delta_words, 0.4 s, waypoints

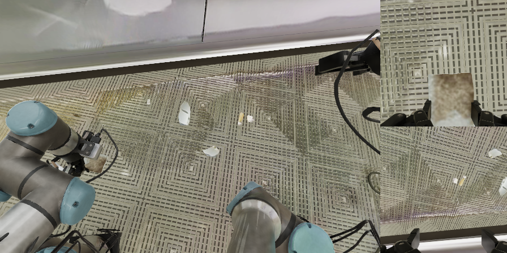R 351 369 328, -4 89 46, -100 -2 -5, 88. L -307 687 199, -1 100 0, -26 0 -96, 58. Camera 796, 3 90 43, 100 -4 0

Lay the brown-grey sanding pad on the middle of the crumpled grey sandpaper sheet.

L left 133 down 14 near 44 cw 19 close 40
